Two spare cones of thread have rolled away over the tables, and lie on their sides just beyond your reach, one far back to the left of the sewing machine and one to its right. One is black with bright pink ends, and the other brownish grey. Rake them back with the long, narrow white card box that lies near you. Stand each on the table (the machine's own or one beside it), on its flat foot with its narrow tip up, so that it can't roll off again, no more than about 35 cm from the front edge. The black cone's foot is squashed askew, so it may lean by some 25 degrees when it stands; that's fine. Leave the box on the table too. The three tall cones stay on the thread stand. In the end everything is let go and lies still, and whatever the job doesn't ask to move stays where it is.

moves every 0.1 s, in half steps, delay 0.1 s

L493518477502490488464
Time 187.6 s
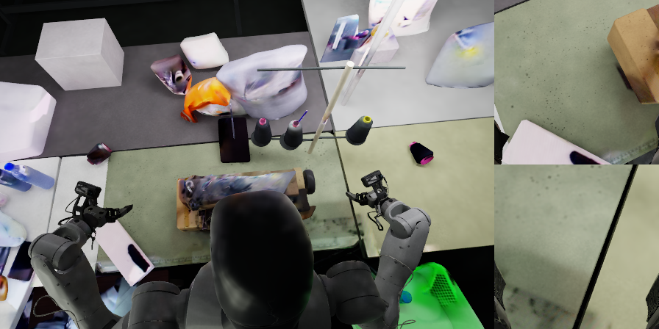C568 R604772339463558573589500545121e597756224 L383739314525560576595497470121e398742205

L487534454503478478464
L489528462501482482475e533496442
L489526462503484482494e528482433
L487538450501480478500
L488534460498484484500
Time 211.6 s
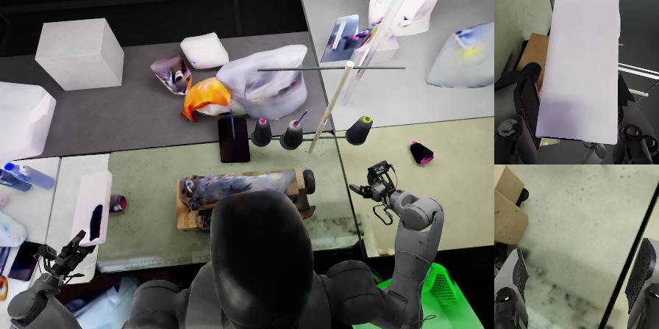C568 R598754338447560560584525549086e614743229 L354756291537523590498403526049e397733193

R476402498473486520500 L540424575504516501490
R480398501475488521500e564404548 L538424574504514501490
R477394503477488521500e556398545 L537416578506516503490
R478400501475488521500 L537416578506516503490e456468538
R476402498473488520500 L537414578508516503490e455464542
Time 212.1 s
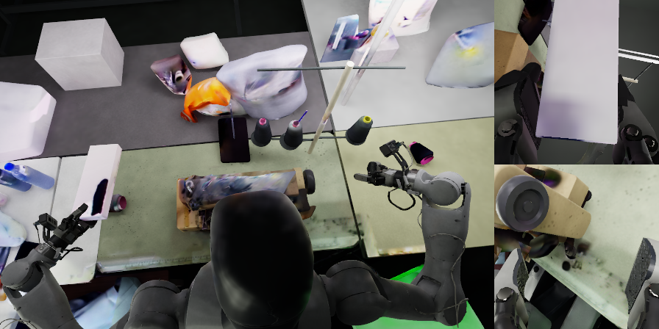C568 R591728337428558538569554549086e629720240 L363736310548520585501402522049e387726200

R472404500475490521500 L537420576506516501490
R465408501474488522500 L537420576506514501490
R458422500474488522500 L542418573506516501490
R449438501471488520500 L548418570506518501490
R450458497475490519500 L548430556506518501490
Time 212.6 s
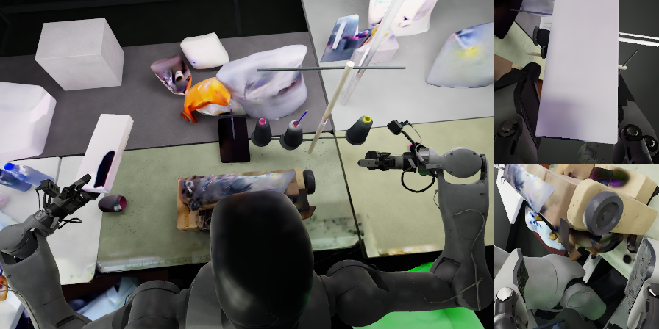C568 R582706336414547521551575541086e634703249 L372719326559516579503402518049e378718210

R454470497480490515500 L546444541504518503490
R456474498480490515500 L543452535504518503490
R472484500489494508500 L527468522504510501490
R468490499489494508500 L534470517502512500490
R456486498484492514500 L550468518502518500490e486446524
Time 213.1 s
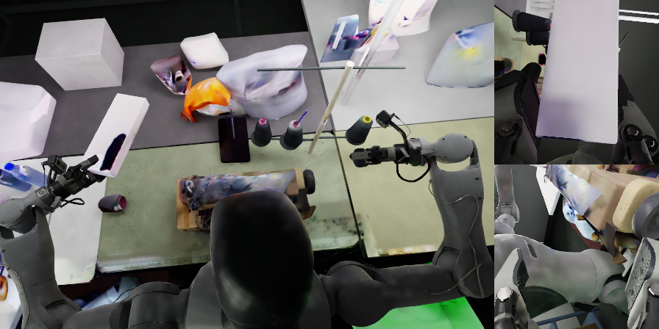C568 R572699335407537508538587532086e633697255 L382707335569514571505401515049e373708220

R446484496482492515500 L562456519504522503490
R464492497489494508500 L537476511502514502490
R460496496489494508500 L540484504502514502490
R446494496486494514500 L554480502502520500490
R434498494482492515500 L571472500502524500490
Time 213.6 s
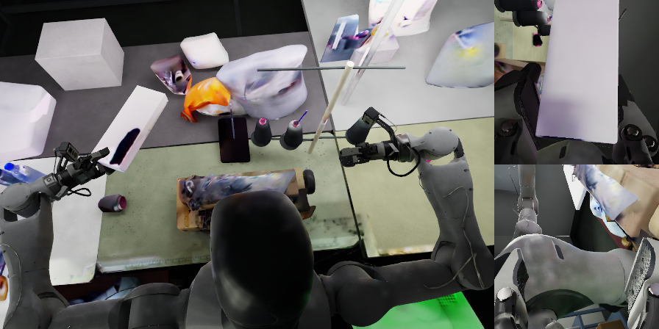C568 R560695335403525499524595522086e632694260 L396698338581510558505401509049e370693226

R458502496489494508500 L542490500497514504490e505420523
R458502496489494508500e495482518 L546502493497516504490
R446496496486492514500e493480521 L559496486500520500490
R432496494484490516500 L575486485502526500490
R456498496491494509500 L548492491502516500490
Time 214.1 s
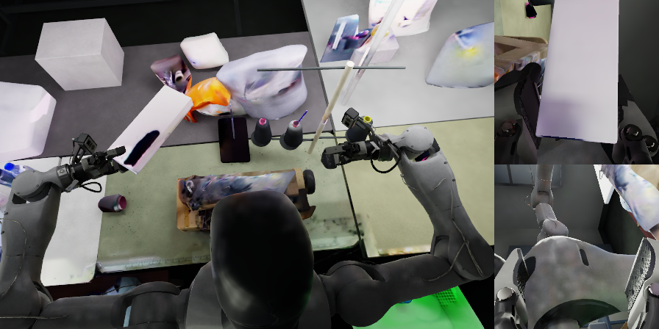C568 R547693334401511491510599511086e631691264 L411695336589511544508401508049e371677232

R456504494489494508500 L546496487502516502490
R446496496484494514500 L558496480502520500490
R432500492482490515500 L575494475502524500490
R456504496489494508500 L547498485500514500490
R482506497 L545498482500516500490
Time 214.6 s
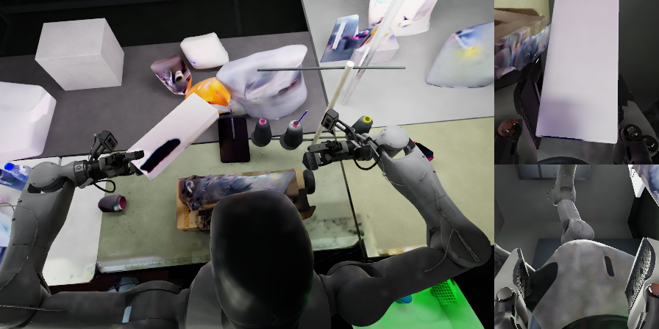C568 R535692333401500485500600500086e629690270 L424694332595511530509401507049e373672236

L558498476502520500490
L573498468502524500490e503496519
L545498480502516498490e500504512
L543500480502516498490
L556500478502520500490
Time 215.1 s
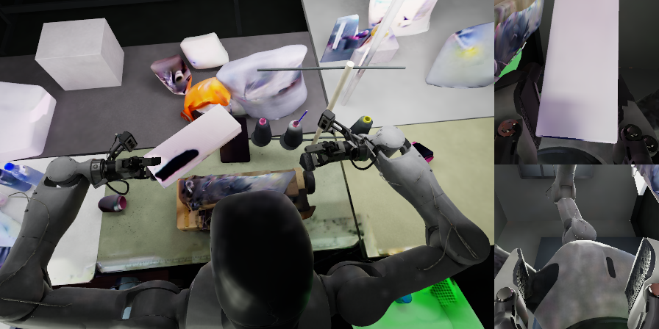C568 R535693333401500485500600500086e628689271 L436694326598510516509401504049e374670240

L571498470500524500490
L547498481500514500490
L545502480500516500490
L558500476502520500490
L567500470502524500490e509494532
